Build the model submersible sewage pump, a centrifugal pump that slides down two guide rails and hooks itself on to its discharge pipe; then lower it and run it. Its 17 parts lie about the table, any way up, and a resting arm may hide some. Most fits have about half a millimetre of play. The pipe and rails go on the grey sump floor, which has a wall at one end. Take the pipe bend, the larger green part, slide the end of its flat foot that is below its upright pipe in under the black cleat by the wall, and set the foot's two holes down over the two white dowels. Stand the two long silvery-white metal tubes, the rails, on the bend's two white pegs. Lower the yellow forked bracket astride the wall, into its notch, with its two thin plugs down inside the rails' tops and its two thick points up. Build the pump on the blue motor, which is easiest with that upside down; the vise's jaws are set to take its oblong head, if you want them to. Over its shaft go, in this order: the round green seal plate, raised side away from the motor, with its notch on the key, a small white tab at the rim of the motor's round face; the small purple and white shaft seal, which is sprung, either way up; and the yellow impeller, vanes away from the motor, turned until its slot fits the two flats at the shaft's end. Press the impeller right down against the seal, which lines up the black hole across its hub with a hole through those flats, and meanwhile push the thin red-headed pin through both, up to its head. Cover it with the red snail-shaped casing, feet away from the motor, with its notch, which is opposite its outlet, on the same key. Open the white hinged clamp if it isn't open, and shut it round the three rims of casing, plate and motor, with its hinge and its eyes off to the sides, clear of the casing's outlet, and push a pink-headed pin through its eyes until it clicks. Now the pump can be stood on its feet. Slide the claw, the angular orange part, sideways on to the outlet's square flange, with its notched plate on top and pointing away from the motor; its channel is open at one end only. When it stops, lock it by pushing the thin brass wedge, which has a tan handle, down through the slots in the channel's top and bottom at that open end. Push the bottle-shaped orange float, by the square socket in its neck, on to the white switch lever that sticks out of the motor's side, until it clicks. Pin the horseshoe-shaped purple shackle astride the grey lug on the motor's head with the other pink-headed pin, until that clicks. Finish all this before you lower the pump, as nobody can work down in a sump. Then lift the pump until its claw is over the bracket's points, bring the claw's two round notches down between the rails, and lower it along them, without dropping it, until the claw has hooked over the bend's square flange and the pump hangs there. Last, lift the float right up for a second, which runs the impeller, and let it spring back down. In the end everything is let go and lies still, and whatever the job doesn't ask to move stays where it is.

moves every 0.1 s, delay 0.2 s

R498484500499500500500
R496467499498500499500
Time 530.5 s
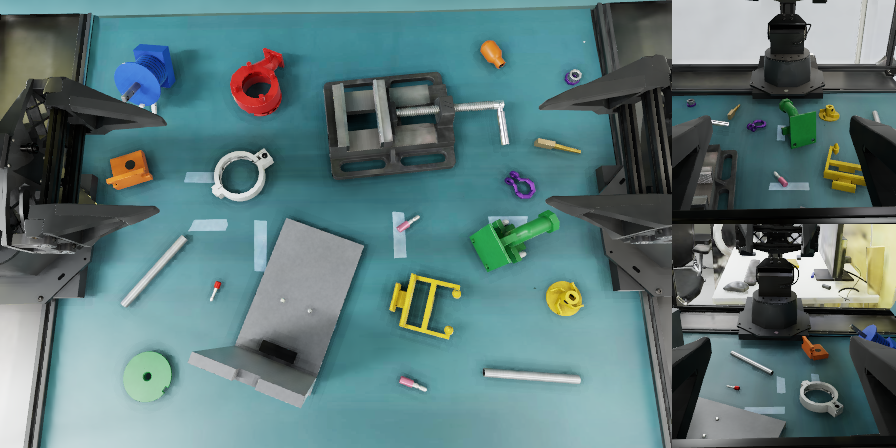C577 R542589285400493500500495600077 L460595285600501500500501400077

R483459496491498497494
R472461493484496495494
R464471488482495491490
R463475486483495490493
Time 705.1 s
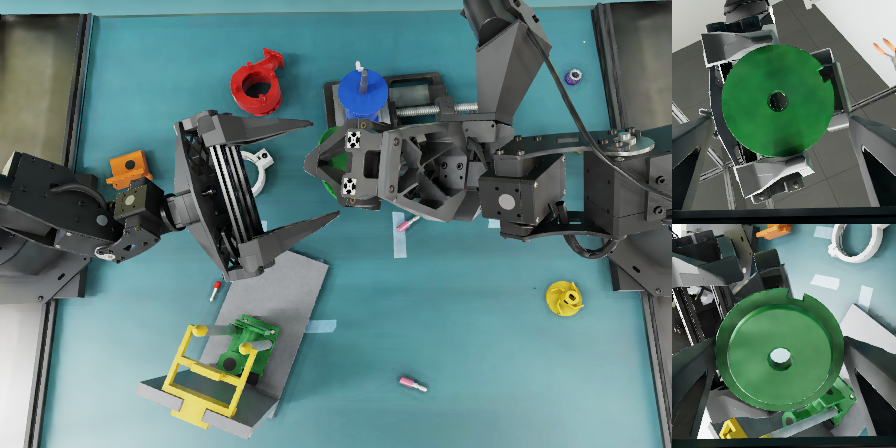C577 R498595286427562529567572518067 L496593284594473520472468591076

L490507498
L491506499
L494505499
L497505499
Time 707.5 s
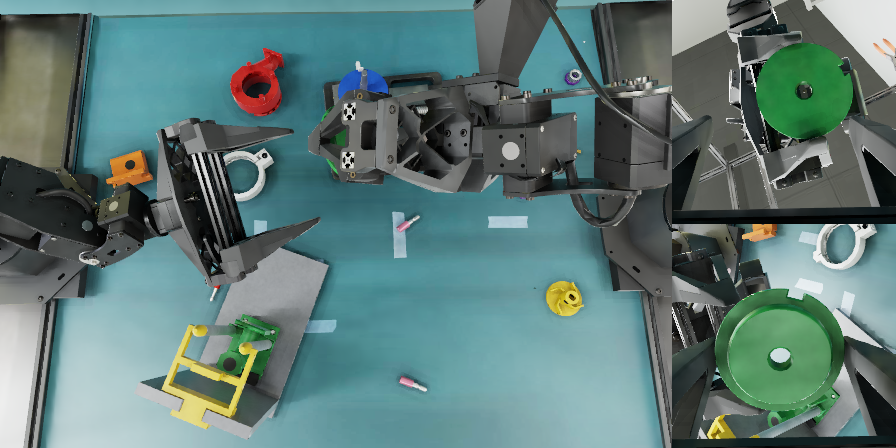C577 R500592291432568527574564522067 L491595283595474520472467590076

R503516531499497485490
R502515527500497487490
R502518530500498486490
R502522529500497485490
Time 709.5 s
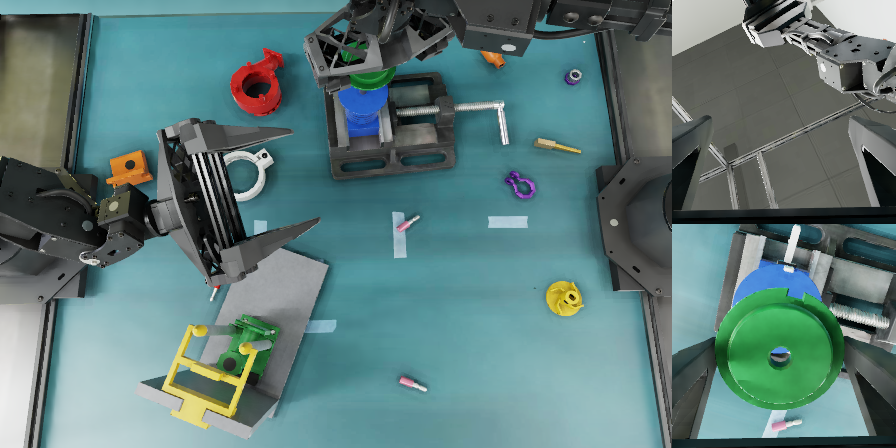C577 R507624328492597524593499536067 L491595283595474520472467590076

R500511503
R501511503
R501509503
R501507502
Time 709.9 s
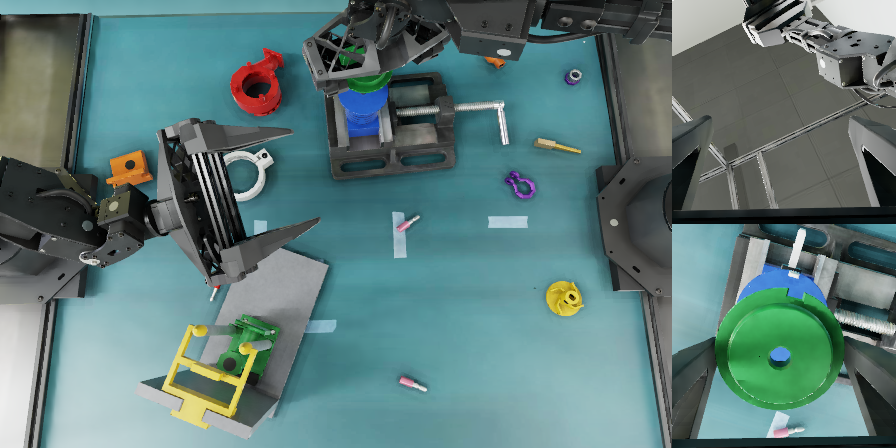C577 R506627328491597525593499537067 L491595283595474520472467590076

R501506502
R501504502
R501503502
R501503502
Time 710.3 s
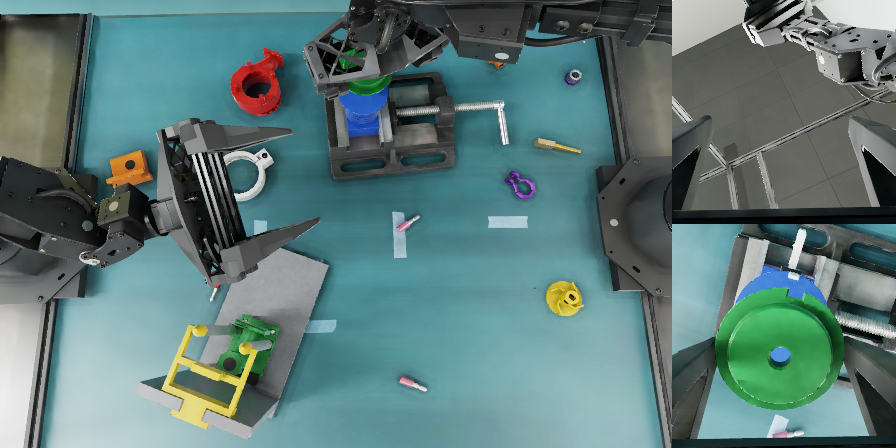C577 R506628328491597525593499537067 L491595283595474520472467590076

R500503501
R500502501
hold
hold
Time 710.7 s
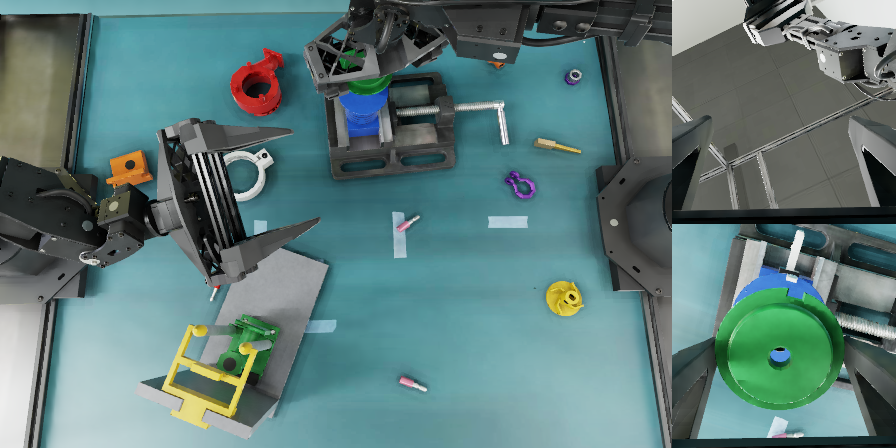C577 R506629328492597524593499536067 L491595283595474520472467590076

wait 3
R500501500
R500503500499501499490
R500502500
hold
hold
R498498501
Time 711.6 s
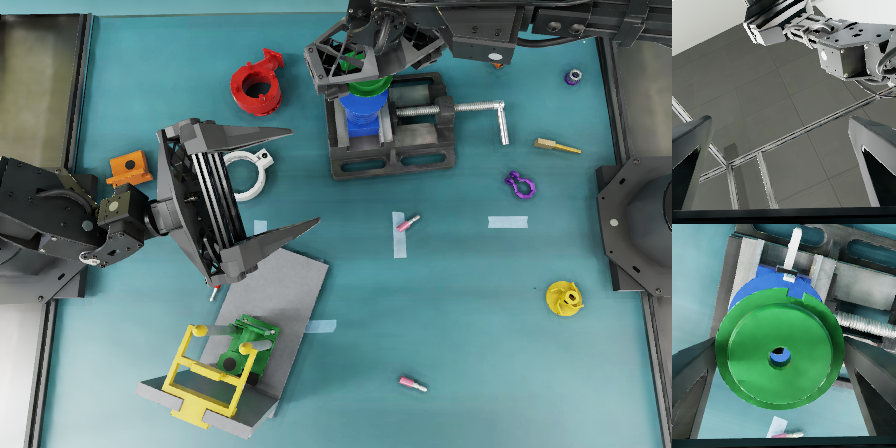C577 R507630329493597524594498535067 L491595283595474520472467590076

R499498501
R499498501
R498497501
R499497500
R499498500
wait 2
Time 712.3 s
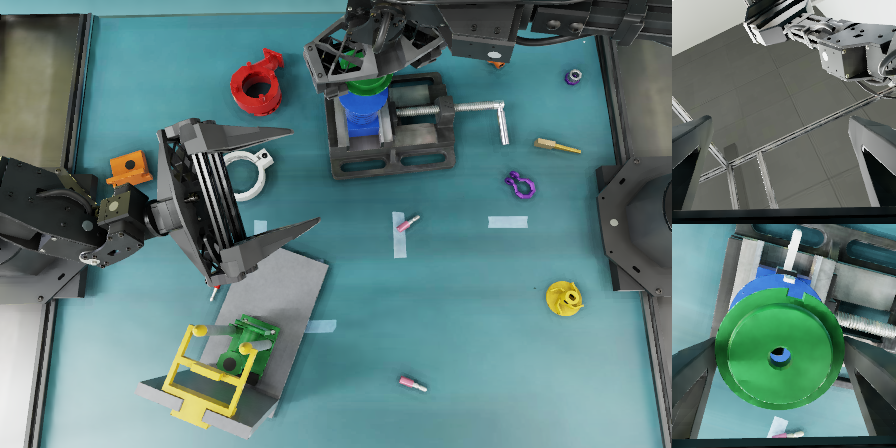C577 R506630329493597524594498535067 L491595283595474520472467590076

hold
hold
hold
hold
R500501500501499500490
R499501501
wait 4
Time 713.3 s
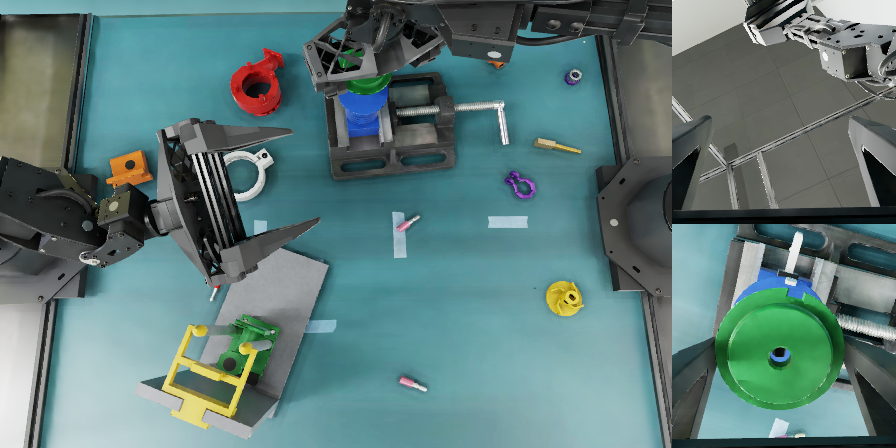C577 R506629329492597524594499535067 L491595283595474520472467590076

R500502499
R500504499500499500490
R501505499
R502507499500499500490
R502506499
R502504499
R502502499
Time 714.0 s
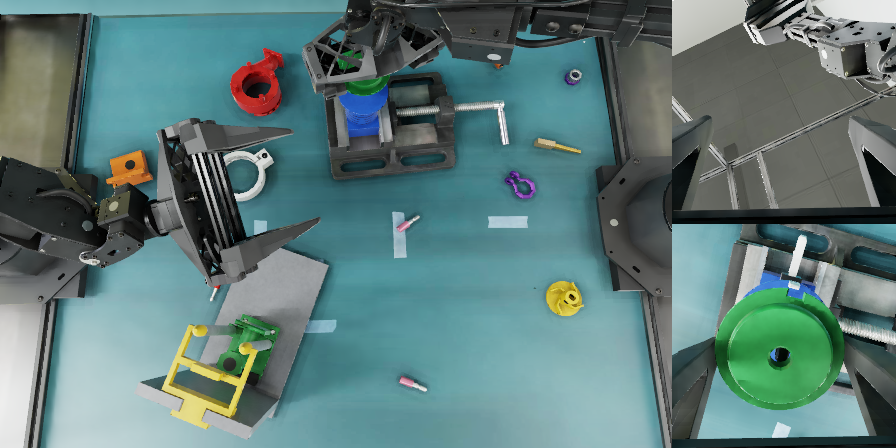C577 R506630329491597525593499536067 L491595283595474520472467590076

R502503499
R502501499
R502501499
R502502500
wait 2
